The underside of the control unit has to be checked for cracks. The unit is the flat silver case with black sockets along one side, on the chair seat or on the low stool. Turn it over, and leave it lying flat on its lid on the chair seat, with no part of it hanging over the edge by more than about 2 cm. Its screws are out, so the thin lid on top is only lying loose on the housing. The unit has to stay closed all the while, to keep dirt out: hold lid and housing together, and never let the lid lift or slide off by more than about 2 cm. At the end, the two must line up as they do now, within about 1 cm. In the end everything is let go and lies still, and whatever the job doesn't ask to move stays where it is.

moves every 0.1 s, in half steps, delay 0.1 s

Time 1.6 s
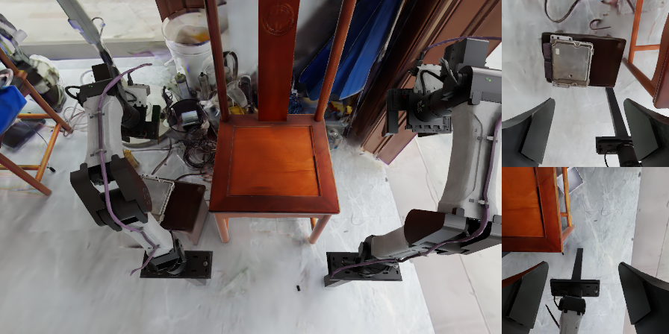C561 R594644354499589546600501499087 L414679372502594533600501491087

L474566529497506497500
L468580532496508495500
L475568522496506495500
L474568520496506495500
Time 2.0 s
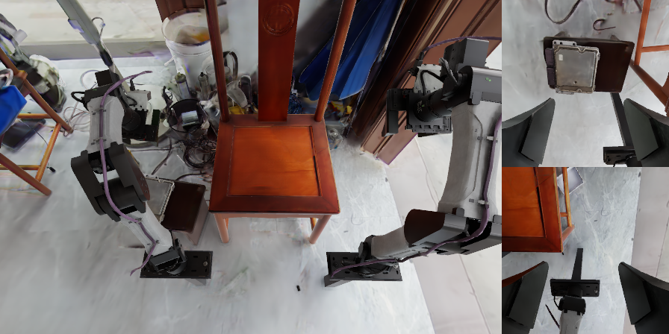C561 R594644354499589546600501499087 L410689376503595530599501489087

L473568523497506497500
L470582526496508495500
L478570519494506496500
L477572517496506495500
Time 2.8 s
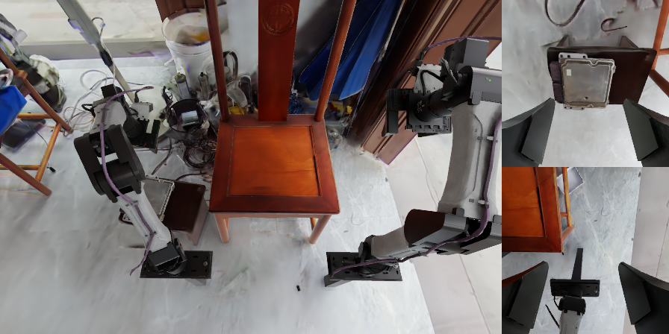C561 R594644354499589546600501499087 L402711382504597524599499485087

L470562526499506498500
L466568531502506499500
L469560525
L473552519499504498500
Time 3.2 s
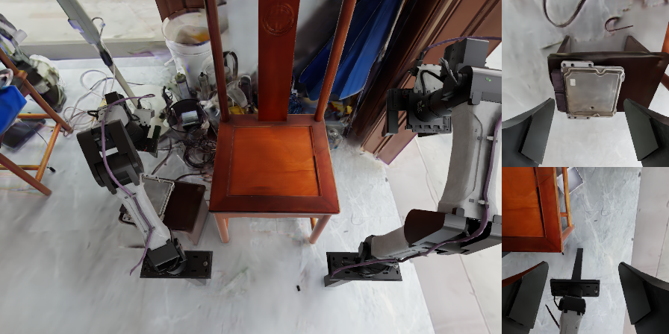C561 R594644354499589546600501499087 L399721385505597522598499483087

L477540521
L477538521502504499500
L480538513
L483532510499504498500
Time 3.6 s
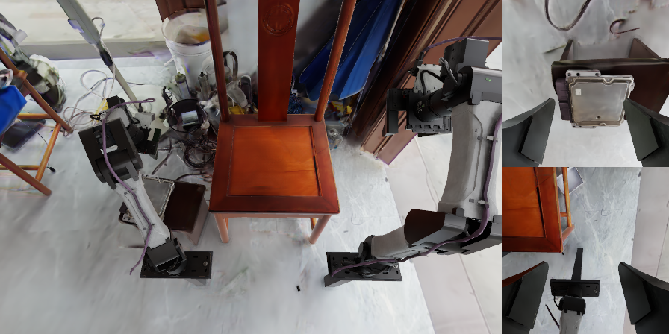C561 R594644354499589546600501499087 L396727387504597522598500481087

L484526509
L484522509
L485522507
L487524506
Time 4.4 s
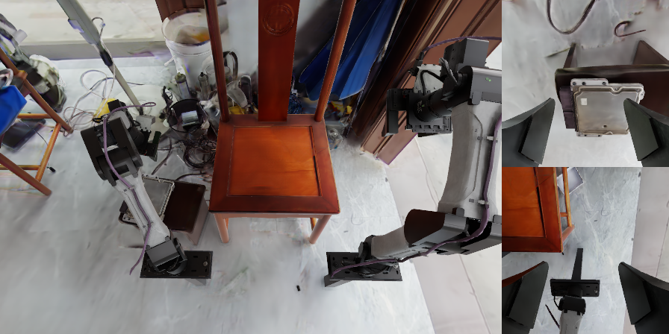C561 R594644354499589546600501499087 L394732389504597522598500480087

L494508501
L494508501
L495510498
L497508497
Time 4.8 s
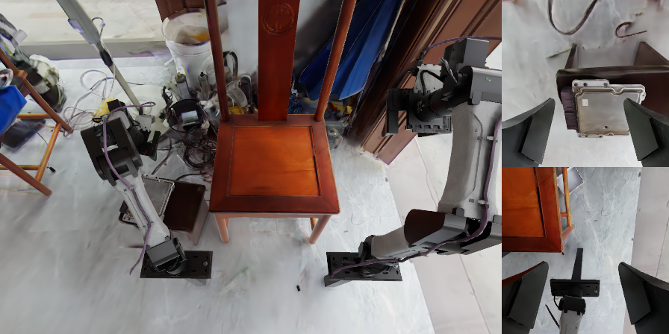C561 R594644354499589546600501499087 L393732390504597523598501480087

L502506495
L505502498
L505500498
L504500498
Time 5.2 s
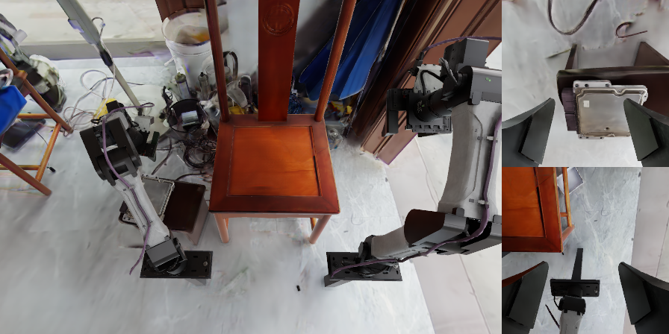C561 R594644354499589546600501499087 L393733390505597523598500480087

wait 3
L503500497
L501530488487500501500
L503560481476500504500
L504572474469500505500
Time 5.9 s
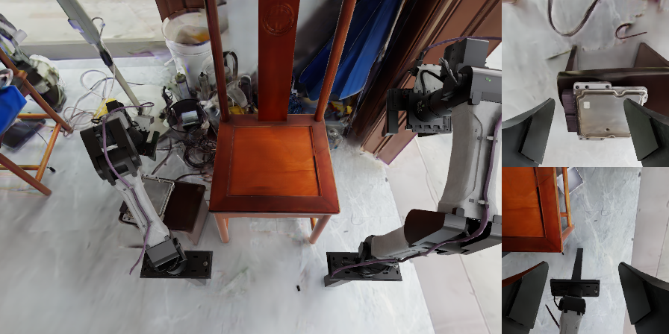C561 R594644354499589546600501499087 L392736391506597522598499480087

L504582461464500507500
L505574458462500508500
L502564466466500511500
L503556472474498510500
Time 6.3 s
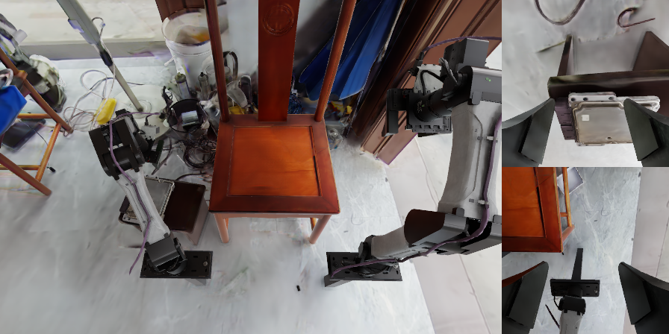C561 R594644354499589546600501499087 L392750387505600507598497479087

L503546472480498509500
L502536475485496507500
L500528485490496507500
L499518492494496507500
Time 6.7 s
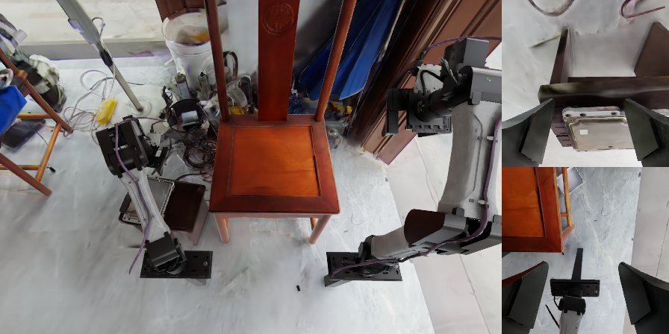C561 R594644354499589546600501499087 L393758384504600500598496479087

L496514491497496508500
L495514489497496508500
L496518486497496508500
L499518483496496506500
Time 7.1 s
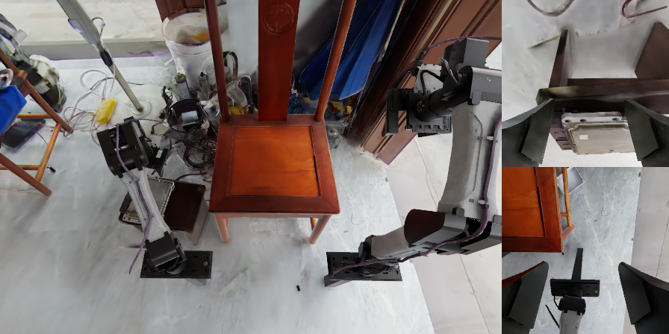C561 R594644354499589546600501499087 L393759385504600501598497479087

L499516474494498507500
L500514470494498505500
L498510470494498505500
L495504480496498506475
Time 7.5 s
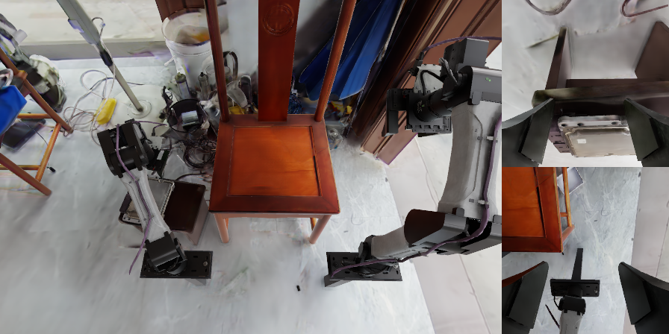C561 R594644354499589546600501499087 L394761383504600499598496479087

L492500486499498507475
L492498488499498507484
L492498486497498508488
L493498485499498507488
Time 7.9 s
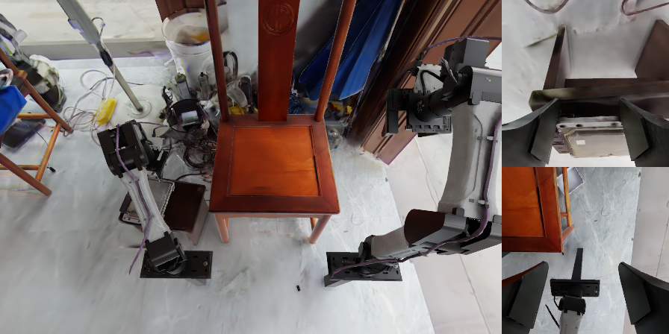C561 R594644354499589546600501499087 L394761383504600499598496479075

L493498485499498507488
L492498488496498506490
L492498488496498506490
L492498488496498506490
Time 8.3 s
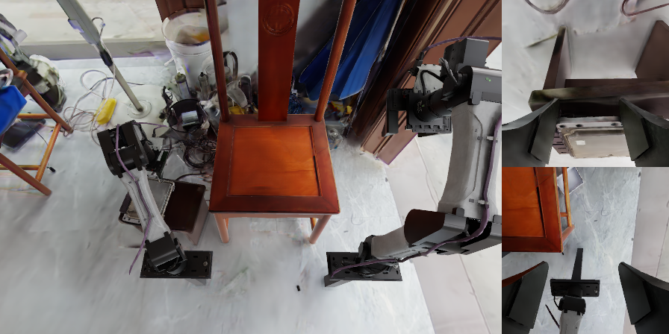C561 R594644354499589546600501499087 L394761382504600500598496479075

L492498488496498506490
L492498488496498506490
L492498488496498506490
L492498488496498506490
L492498488496498506490
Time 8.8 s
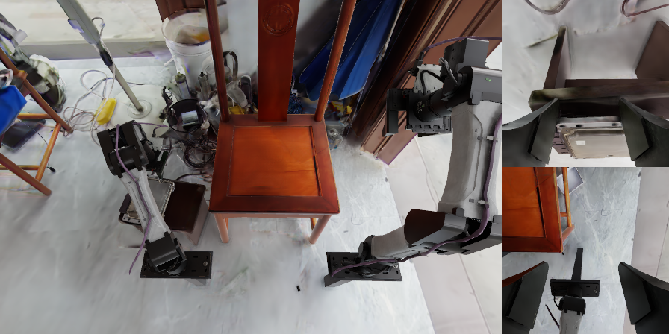C561 R594644354499589546600501499087 L394761382504600501598497479075

L492496488495498504514
L492494488495498504509
L493494490495498504507
L497492497
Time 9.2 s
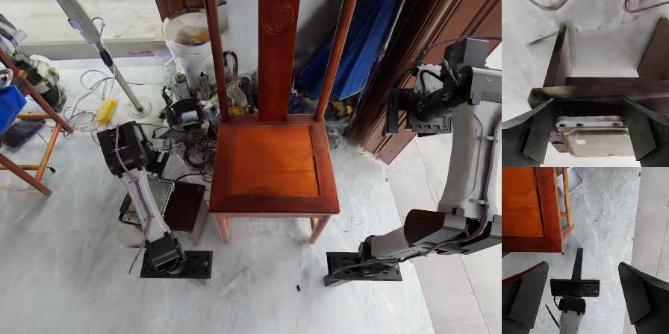C561 R594644354499589546600501499087 L393762381502600499598498479084

L498492496
L498492496
L498492496498498501478
L498492496498498501478
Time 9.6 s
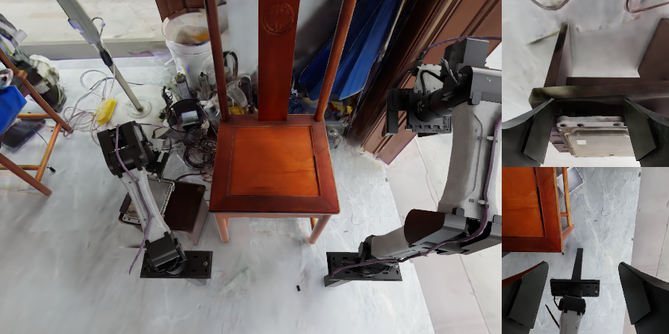C561 R594644354499589546600501499087 L393762381501600499598499479076

L499492498498498501487
L499492498498500501488
L499492498498500501488
L499492498498500501488
L499492498
L499492498
L499492498
L499492498
L499492498
L499492498
L499492498
L499494498
L500494500
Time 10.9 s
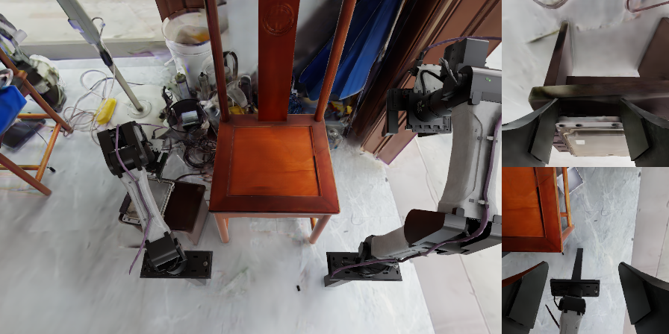C561 R594644354499589546600501499087 L393762381501600498598499479075

L500494500
L501494502
L502494504
L500494504
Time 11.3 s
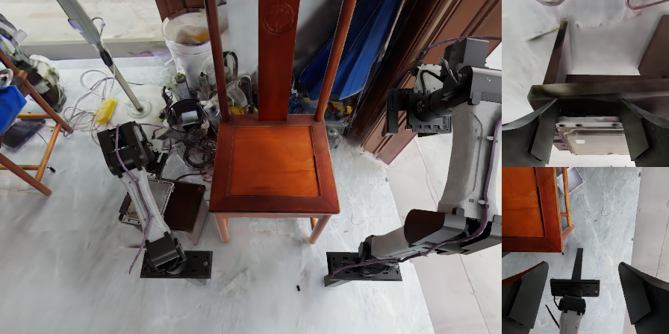C561 R594644354499589546600501499087 L393761380501600497598499480075

L500494504
L501496506
L501490506
L500484504
L487484501502484499490
L475484498502468499490
L464486492504454498490
L458490490504444498490
L461496487504442498490
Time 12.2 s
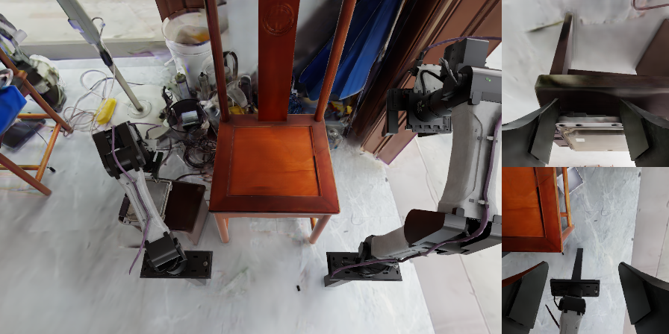C561 R594644354499589546600501499087 L387759378500600497600499495075

L469500490504442498490
L474504492505442498490
L477506493505440498490
L477508493506440499490
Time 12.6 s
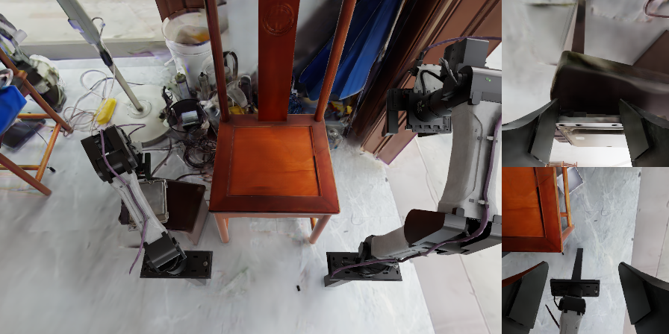C561 R594644354499589546600501499087 L381758373501600495598500522075

L476508491508438499490
L478510490509438500490
L480510489509438500490
L485510485510438502490
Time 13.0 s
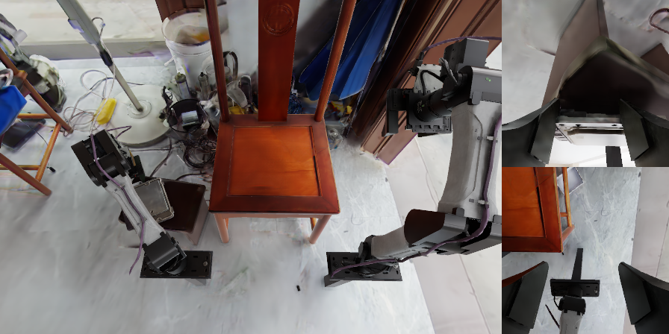C561 R594644354499589546600501499087 L376758367502600494588501547075

L485508487512438501490
L486504489514438502490
L481504493516438506490
L482502495517438508490
